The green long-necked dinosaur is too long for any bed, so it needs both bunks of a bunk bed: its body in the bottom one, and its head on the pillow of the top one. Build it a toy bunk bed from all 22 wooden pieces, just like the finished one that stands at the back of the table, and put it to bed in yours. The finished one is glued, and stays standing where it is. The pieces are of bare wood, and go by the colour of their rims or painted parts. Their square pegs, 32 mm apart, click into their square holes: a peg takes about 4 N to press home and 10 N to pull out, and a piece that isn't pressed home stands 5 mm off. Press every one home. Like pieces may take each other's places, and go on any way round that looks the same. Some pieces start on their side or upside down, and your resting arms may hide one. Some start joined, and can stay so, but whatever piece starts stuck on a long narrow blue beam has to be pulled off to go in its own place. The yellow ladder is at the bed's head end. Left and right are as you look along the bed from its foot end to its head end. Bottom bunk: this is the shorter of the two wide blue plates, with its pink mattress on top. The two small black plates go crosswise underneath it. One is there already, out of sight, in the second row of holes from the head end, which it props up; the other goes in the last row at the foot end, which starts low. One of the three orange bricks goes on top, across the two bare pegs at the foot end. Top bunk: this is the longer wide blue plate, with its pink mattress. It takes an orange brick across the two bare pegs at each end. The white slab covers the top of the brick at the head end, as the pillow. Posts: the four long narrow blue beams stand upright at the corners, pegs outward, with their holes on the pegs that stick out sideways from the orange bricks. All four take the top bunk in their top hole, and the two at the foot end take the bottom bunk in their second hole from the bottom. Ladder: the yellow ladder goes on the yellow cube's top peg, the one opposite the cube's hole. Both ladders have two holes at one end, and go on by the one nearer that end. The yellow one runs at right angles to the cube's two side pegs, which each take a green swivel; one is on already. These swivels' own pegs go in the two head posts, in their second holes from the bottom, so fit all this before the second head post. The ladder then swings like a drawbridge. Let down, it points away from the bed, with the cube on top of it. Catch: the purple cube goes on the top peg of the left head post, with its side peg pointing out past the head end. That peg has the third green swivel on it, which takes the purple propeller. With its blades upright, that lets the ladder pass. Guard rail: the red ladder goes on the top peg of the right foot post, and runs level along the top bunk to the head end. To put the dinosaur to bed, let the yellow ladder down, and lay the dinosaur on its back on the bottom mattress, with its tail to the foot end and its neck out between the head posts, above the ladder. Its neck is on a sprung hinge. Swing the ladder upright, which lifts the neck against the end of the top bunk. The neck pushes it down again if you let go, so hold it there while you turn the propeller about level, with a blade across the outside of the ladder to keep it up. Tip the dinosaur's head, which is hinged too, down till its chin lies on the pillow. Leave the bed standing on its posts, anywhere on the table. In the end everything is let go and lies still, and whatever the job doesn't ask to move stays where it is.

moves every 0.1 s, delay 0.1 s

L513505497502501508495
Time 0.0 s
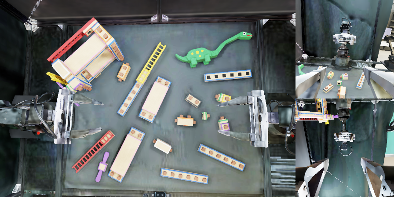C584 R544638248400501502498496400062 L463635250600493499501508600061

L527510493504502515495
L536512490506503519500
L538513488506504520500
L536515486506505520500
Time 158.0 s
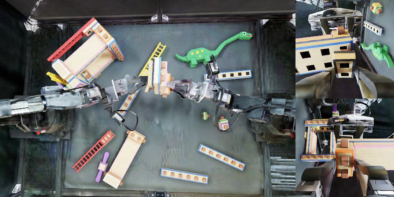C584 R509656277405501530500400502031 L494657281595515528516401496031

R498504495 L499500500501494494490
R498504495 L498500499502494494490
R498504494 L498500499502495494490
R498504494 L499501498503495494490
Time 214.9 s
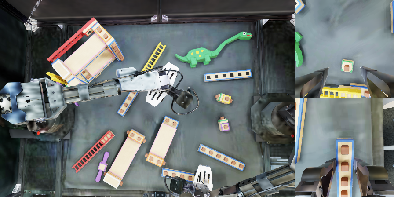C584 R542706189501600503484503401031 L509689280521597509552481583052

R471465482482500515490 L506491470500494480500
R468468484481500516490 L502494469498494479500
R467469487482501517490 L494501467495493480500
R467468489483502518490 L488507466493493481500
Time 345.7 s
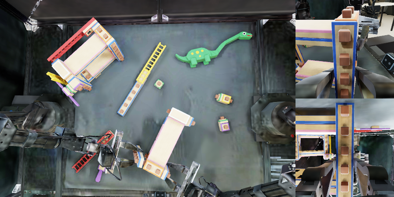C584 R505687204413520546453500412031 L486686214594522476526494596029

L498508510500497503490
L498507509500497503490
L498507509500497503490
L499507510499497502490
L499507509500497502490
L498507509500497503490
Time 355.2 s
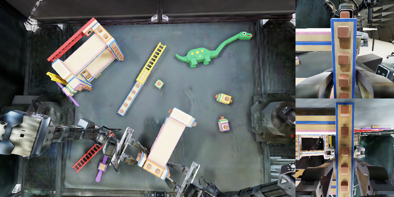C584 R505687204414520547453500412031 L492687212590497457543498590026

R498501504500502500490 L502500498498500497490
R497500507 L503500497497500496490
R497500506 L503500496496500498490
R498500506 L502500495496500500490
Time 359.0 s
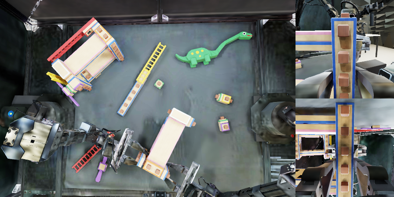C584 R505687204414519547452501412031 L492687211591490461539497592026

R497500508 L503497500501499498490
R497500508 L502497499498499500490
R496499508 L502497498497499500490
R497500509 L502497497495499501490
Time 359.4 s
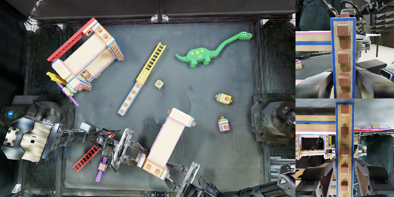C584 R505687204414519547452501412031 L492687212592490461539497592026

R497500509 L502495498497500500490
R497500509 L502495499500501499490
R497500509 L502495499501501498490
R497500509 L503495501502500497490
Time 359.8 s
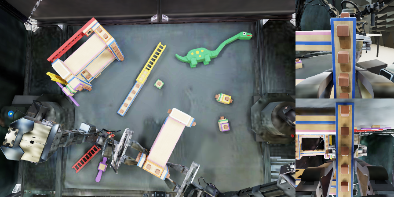C584 R505687204414519547452500412031 L492687212592490461539497592026

R497500509 L503495500
R497500509 L503495500500500498490
R497500509 L503495499
R497500509 L502495499499500499490
R497500509 L502496499
R497500509 L502495499
R497499509 L502495499
R497500509 L502495499
R497500509 L502496499
R497500509 L502496499
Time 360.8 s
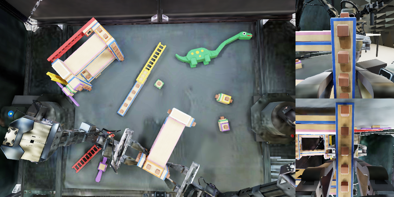C584 R505687204414519547452501412031 L492687211591490461539497592026

R497500509 L502496499
R497500509 L502496499
R497500509 L502496500
R497500509 L501496500
R497500509 L501496500
R492498520500506501490 L503498496499500498490
R488496532501509502490 L506499492498500497490
R486496537501510502490 L506499491498499497490
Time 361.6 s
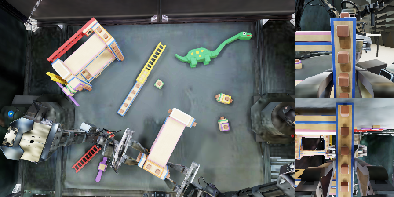C584 R505687204414519548452501412031 L493687211592489462538497592026

R483496543500511502490 L504498491499498498490
R484496542500510501490 L504498491500501499490
R484496542500510501490 L503499491500504500490
R484495542500510502490 L503498491500506499490
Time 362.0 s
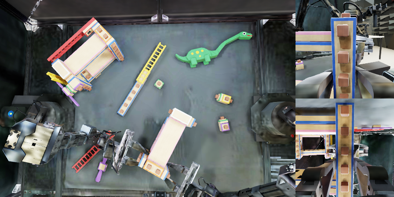C584 R505687204414519548451501413031 L493687211592488463537498593026

R484495541500510502490 L501497491499507498490
R485496541500510501490 L501498491499504498490
R485496541500510501490 L501497492499501497490
R485496540500510502490 L502497493499499498490
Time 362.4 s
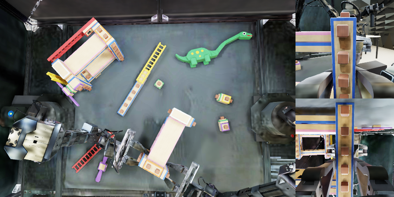C584 R505687204414519548452501413031 L493687211591488461539498592025

R485495540500510502490 L502498493
R485496540500510501490 L501497492
R485496540500510501490 L501497492500502499490
R489497530500507501490 L500498494
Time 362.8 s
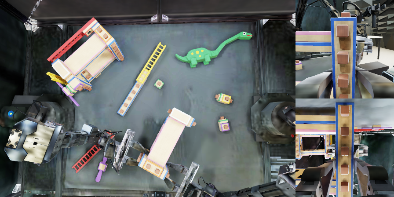C584 R505687204414519548451501413031 L494687211592488463537498593025

R493498522500505501490 L500500496
R495498516500504501490 L499501497
R494498517500504501490 L499500496
R496499511500503500490 L499500497500501500490
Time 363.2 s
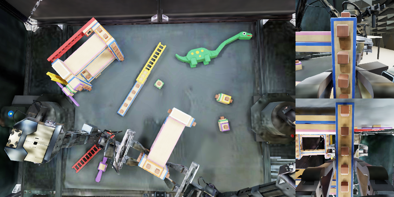C584 R505687204414519548451501413031 L494687211592488462538498593025

R498500507500502500490 L499501498
R499499505 L498501499
R500500503500501500490 L498501499
R501500500 L498502500
R502501497500499500490 L497502500
R503501494 L497503500
R503501494 L497503501500500501490
R503501494 L498502501
R503501494 L497502500
R503501494 L497502500
R503501494 L497502500
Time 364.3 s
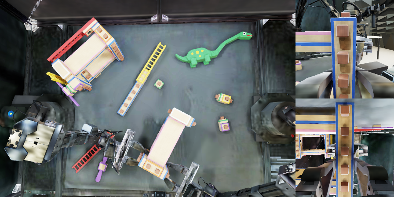C584 R505687204414518548451501413031 L493687211592487462538498592025

R503501494 L497502500
R503500494 L497502500
R503500494 L498502500
R503501494 L498502500
R503501494 L499501499
R503500494 L500501498
R503500494 L500501499500500500524
R503500494 L500501499500500500524
R503501495 L499501498500500500520
R503501495 L499502498
R502500495 L499502498
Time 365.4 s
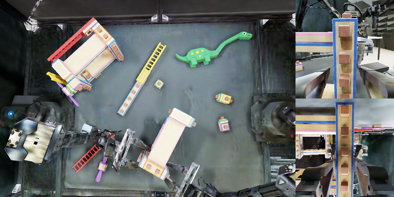C584 R505687204414518548451501413031 L494686212592487463537498593048

R502501496 L499502497
R502501496 L499502498
R502501496 L491501502
R502501496 L483499507
R502501496 L477496510
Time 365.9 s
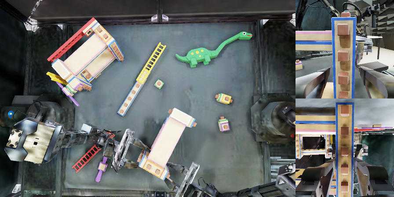C584 R505687204414518548451501413031 L492687212592488462538498593048

R502500496 L475492510
R502500496 L476484512500500498508
R502500495 L477478513500499497508
R500500498 L489467512499498495505
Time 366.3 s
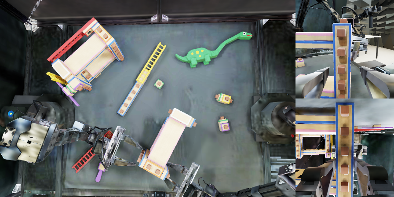C584 R505687204414518548451501413031 L482683215592488462538498592055

R500500502 L500460510499498494500
R499500502 L505470508500498495500
R500499502500500500524 L506472507500498496500
R499499501500500500524 L508469506500498495500
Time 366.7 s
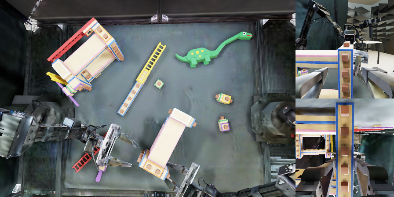C584 R505687204414518548451501413032 L482673216591482463537497593055

R507497497500500500521 L508464507499497495500
R514494495 L509463506499497494500
R519491493 L510460508502496495500
R519488493 L512457512505495495500
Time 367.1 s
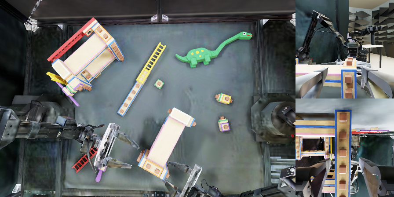C584 R510689200414520547452502412054 L483661218591478465535495594055

R516486496 L511461512505495496500
R516476496 L512470514510494498500
R518466496 L513476516515494500500
R514468497 L511482514513494500500
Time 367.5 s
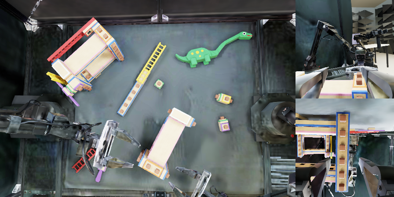C584 R516686197414520547452503412054 L486652221592480467530486594055

R507463501499501502500 L510488514512495501500
R501458505 L509491513512495502500
R497450506498502503500 L510492516514494502500
R496462505498502503500 L509492512509496501500
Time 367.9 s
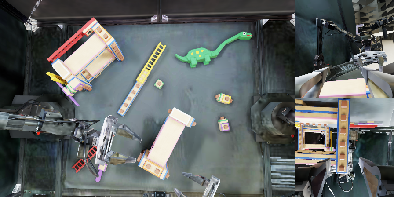C584 R519674195414520547453504412054 L488650226595489471525470592055

R488463504496500503500 L508494512509496501500
R481460503496497503500 L508494514511495502500
R475455504495496503500 L509494517513495502500
R467457506495495504500 L508495518513495503500
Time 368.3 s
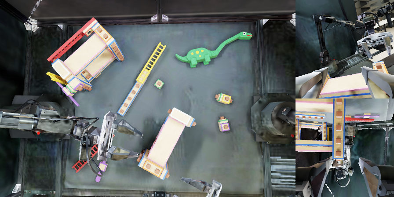C584 R516664193412522542457502410054 L489650230596497473523459588055

R462460505495494505500 L508497520514494503500
R460463505495493505500 L507497519514495503500
R459463506496492506500 L507497519513495503500
R457463507497491506500 L506497520513495503500
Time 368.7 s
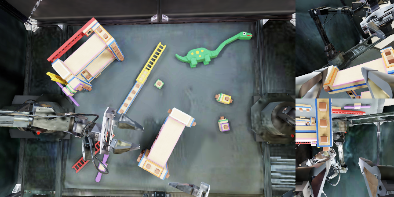C584 R504657191408522532467497406054 L489652236597507478522446581055

R457463508497491506500 L506497520513495503500
R468469509497494506500 L506495515508496502500
R469467511499494506500 L505495516508496502500
R466465511500492506500 L504496518510495503500
